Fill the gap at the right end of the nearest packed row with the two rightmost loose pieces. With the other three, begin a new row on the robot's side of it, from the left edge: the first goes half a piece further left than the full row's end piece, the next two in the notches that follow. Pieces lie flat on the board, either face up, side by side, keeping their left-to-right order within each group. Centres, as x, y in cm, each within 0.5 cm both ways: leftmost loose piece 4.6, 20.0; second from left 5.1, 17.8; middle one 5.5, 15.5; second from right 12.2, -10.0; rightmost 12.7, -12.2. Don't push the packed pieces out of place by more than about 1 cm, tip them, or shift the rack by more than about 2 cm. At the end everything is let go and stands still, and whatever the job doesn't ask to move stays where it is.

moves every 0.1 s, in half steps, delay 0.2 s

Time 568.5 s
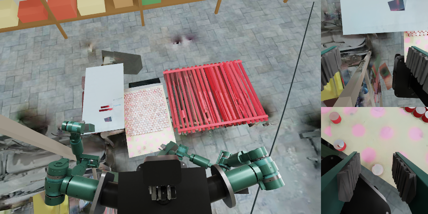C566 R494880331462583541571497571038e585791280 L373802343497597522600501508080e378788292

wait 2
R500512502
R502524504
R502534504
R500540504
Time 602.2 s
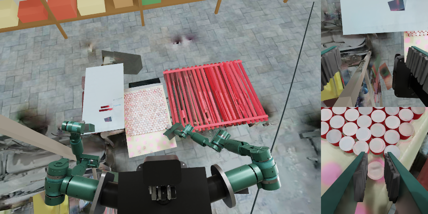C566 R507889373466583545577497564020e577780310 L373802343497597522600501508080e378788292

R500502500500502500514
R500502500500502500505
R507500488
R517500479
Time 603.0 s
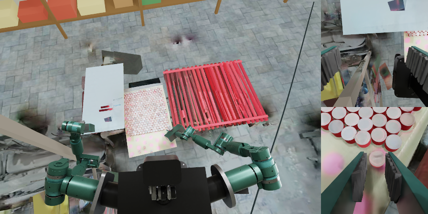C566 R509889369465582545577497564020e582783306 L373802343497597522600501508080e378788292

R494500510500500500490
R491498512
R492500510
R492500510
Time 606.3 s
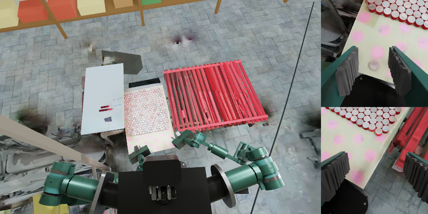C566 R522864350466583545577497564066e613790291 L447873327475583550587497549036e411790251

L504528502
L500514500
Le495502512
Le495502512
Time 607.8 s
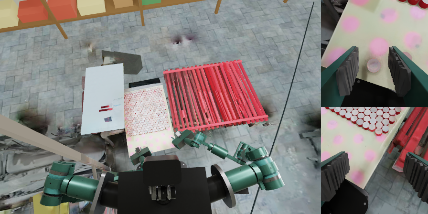C566 R522864350466583545577497564066e613790291 L447887328475582551587497549035e414790259

L500516500502500500495e505496522
L500510502502500502495
L500506500500500500493
L500502500500500500493
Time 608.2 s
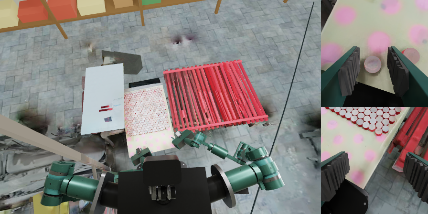C566 R522864350466583545577497564066e613790291 L447892328474582551587497549032e416789263

L500500500500500500493
L500500500500500500493
L500500500500500500493
L502500500500500500493
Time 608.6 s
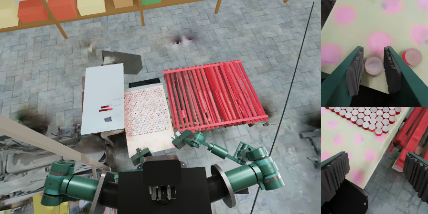C566 R522864350466583545577497564066e613790291 L448892328474582552587496549023e417788263

L500500500500500500493
L498500500500500500495
L500500500500500500495
L496480508500496500507
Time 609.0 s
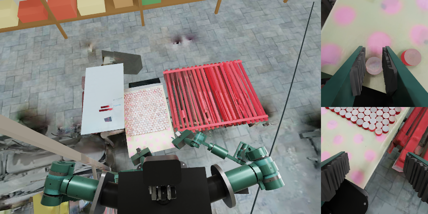C566 R522864350466583545577497564066e613790291 L448892328474582552587496549020e417789263

L489462513500492500500
L460464546500490500500
L434470577498488500500
L426482586500486500500
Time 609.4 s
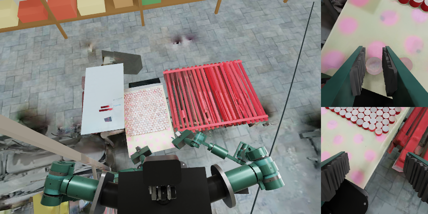C566 R522864350466583545577497564066e613790291 L446887331473582551585496552020e414789265

L430494587500486500500e463500564
L444506571500488500500e477494561
L455512560502490500500
L474516535
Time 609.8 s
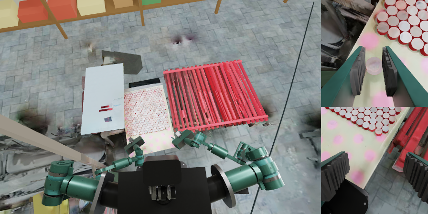C566 R522864350466583545577497564066e613790291 L431884349468582547580497560020e406790274

L489520515
L496512506
hold
hold
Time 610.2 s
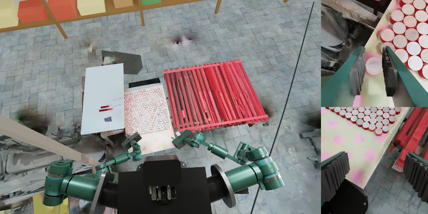C566 R522864350466583545577497564066e613790291 L425888355466582546578497563020e407789280

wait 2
L500506500
L500514502
L502514502
L502510502
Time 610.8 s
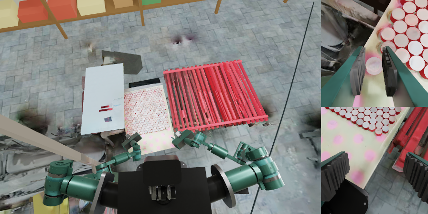C566 R522864350466583545577497564066e613790291 L425889355466582546578497563020e408789281

L500506500
L500504500
L500502500500500500514
L502500500500500500507
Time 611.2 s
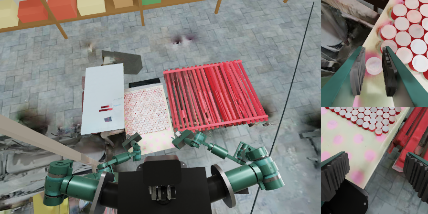C566 R522864350466583545577497564066e613790291 L425891355466582546578497563020e410788281

L508500490
L517502481e502500500
L521502475500500500493e504498498
L519502473498500500495
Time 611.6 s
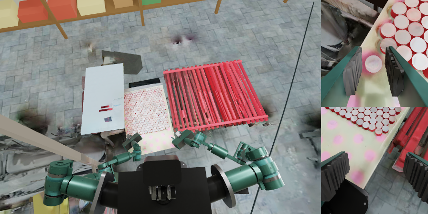C566 R522864350466583545577497564066e613790291 L427891354466582546578497563028e411788281

L509502488500500500493
L498502504500500500493
L494502508500500500493
L492500508500500500493
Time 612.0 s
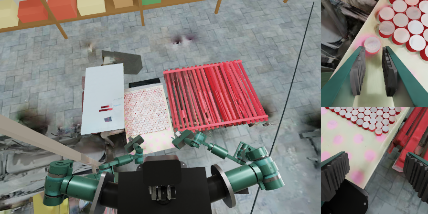C566 R522864350466583545577497564066e613790291 L430892350467582546578496563019e412787281

L492500508500500500494
L494500508500498500495
L494500508500500500495
L494500508
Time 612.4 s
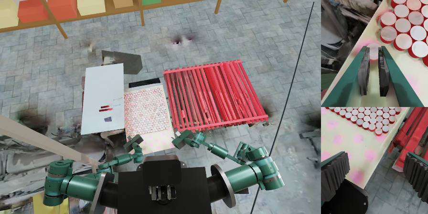C566 R522864350466583545577497564066e613790291 L428892352466582546578497563010e411788281

L494500506
L496502504
hold
Le494498510
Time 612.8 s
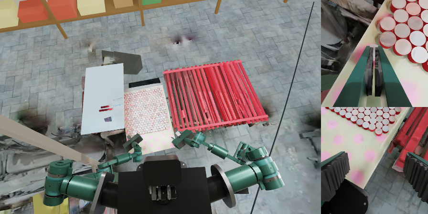C566 R522864350466583545577497564066e613790291 L427892353467582546578496563003e410787282

Le494498510
hold
hold
hold
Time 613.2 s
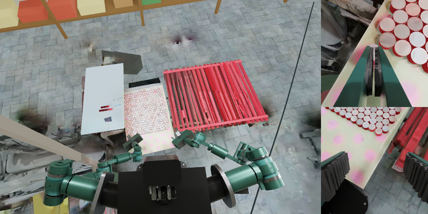C566 R522864350466583545577497564066e613790291 L427892354467582546578496563003e409787283

hold
hold
hold
hold
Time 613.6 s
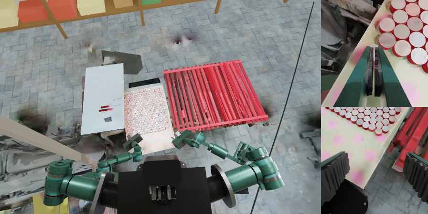C566 R522864350466583545577497564066e613790291 L427892354467582546578496563003e409787283

L498500500
L498500502
L498500502
L498500500
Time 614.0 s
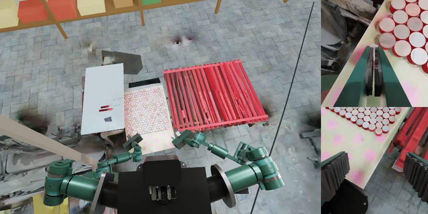C566 R522864350466583545577497564066e613790291 L427892354467582546578496563003e409787283

hold
hold
hold
hold
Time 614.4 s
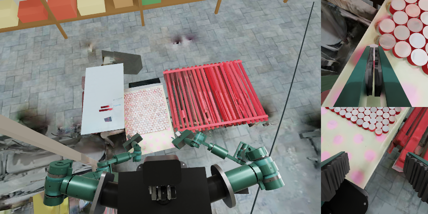C566 R522864350466583545577497564066e613790291 L427892354467582546578496563003e409787284

L498500502
L496500502
hold
L498500500
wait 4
L504480496498506500500
L508462494498512498500
L527448481498514498507
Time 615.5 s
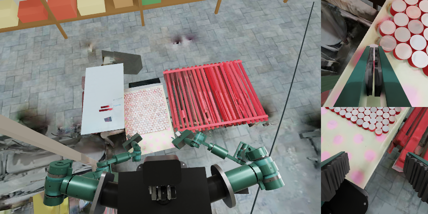C566 R522864350466583545577497564066e613790291 L427891354467582546578496562003e407788283

L550436468498518500507
L576450458496520498512
L593468451496522498509
L590490452496522500512
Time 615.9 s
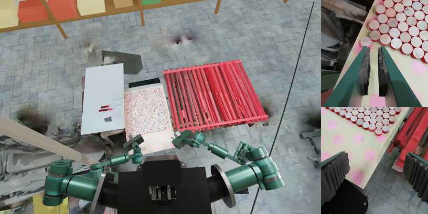C566 R522864350466583545577497564066e613790291 L435880349474584548585497552012e399790280

L586504458496520498509
L566518469498516498511
L547530476498514498507
L527528487498510498500
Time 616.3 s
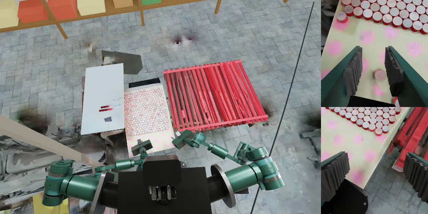C566 R522864350466583545577497564066e613790291 L454878340482585549592497538029e406790277

L508524496
L502512498
Le502498510
Le499498512
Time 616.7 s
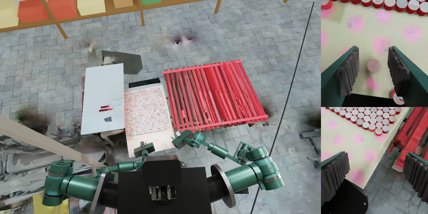C566 R522864350466583545577497564066e613790291 L457884337485586550594497533034e410789276

hold
hold
hold
hold
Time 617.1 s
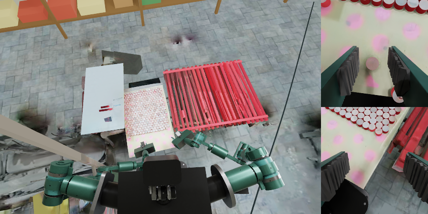C566 R522864350466583545577497564066e613790291 L458884337486586549594497533034e410789277

L498508500
L496518500
L498524500
L500528500
L500524500
L500520500
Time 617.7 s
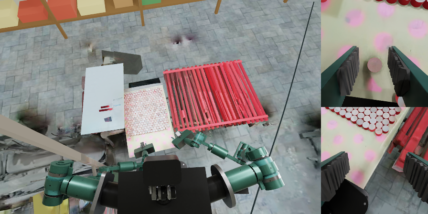C566 R522864350466583545577497564066e613790291 L457888337486586550594497533034e412788276

L500514500500500500495
L502508500500500500495
L502504500500500500493e505496512
L502502500500500500493e499496516
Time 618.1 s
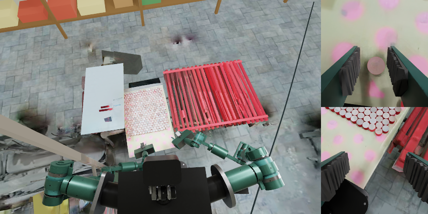C566 R522864350466583545577497564066e613790291 L457892337486586549594497533031e415787276

L500500502502500500493
L498500502500500500493
L500500502500500500493
L500498500500500500493
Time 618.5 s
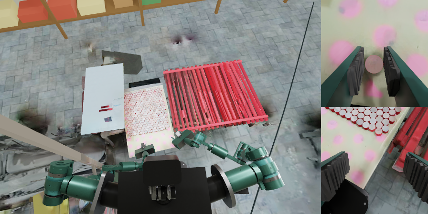C566 R522864350466583545577497564066e613790291 L458892337486586550594497533022e415787278

L500500500500500500493
L500500500500500500495
L500500500500500500495
L500500500500500500507
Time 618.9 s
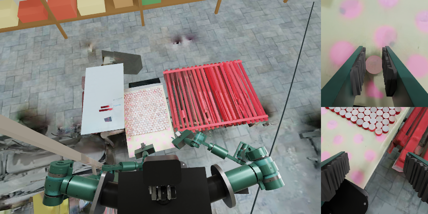C566 R522864350466583545577497564066e613790291 L457892337486586550594497533020e415787278

hold
L494482506500492500500
L488464509500486500500
L454462532500480500500
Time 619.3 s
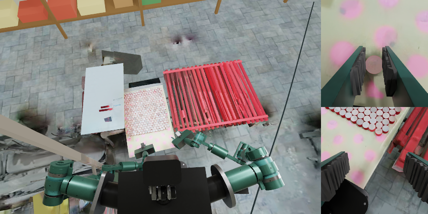C566 R522864350466583545577497564066e613790291 L457892337485586549594497534020e414787278

L423468554500476500500
L415482562500474500500
L417496560500474500500
L434506547500476500500
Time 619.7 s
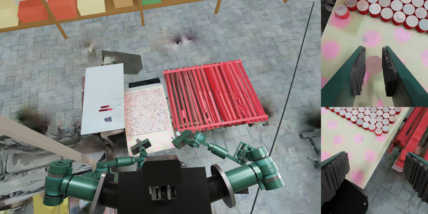C566 R522864350466583545577497564066e613790291 L446885345478586546587497548020e407788284

L446514537500480500500
L471520521498488500500
L490522509
L498512502
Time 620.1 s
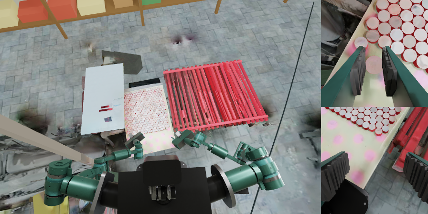C566 R522864350466583545577497564066e613790291 L432887354470586542579497562020e404787289

hold
hold
hold
hold
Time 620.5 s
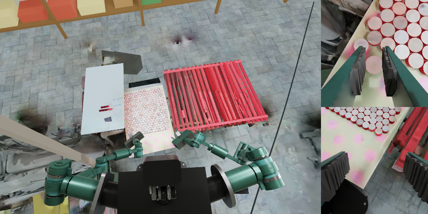C566 R522864350466583545577497564066e613790291 L432889355470586541578497563020e407786289

L500508498
L500514498
L500514498
L500514496
L502508498
L502504500
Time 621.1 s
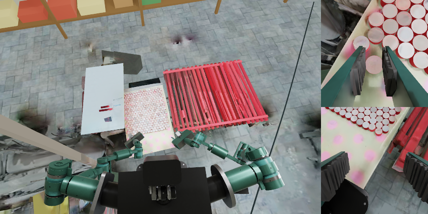C566 R522864350466583545577497564066e613790291 L431891355470586541578497563020e409786289

L500502500500500500514
L500500500500500500507
L508500490
L515500481
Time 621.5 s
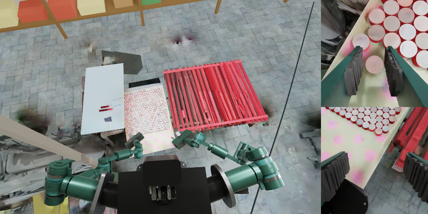C566 R522864350466583545577497564066e613790291 L431892355470586541578497563028e410785288

L519500477500500500493
L521500475500500500495
L509502488500500500493e500498504
L496502504500500500493e491498514
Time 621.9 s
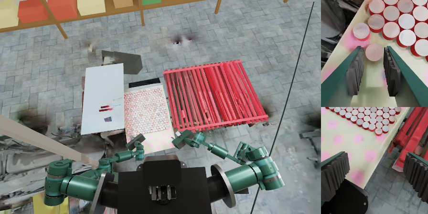C566 R522864350466583545577497564066e613790291 L434892351470586541577497563023e411785287

L492500510500500500493
L494500510500500500493
L492500508500500500494
L494500508500500500495
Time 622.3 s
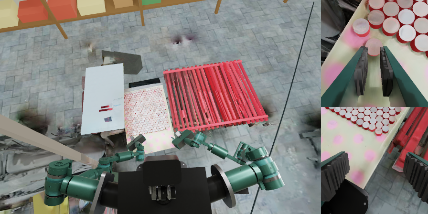C566 R522864350466583545577497564066e613790291 L435892351470586541578497563014e411785288

L494500510500500500495
L492500510
L492500508
L494500506
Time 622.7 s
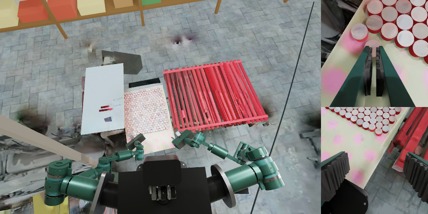C566 R522864350466583545577497564066e613790291 L434892353471586541578496563005e410785289

L494502504
L496502504
hold
Le494498510
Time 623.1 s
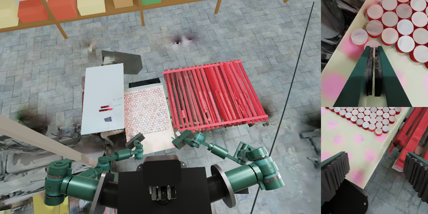C566 R522864350466583545577497564066e613790291 L433892354471586541578496563003e410785289

Le494498510
hold
hold
hold
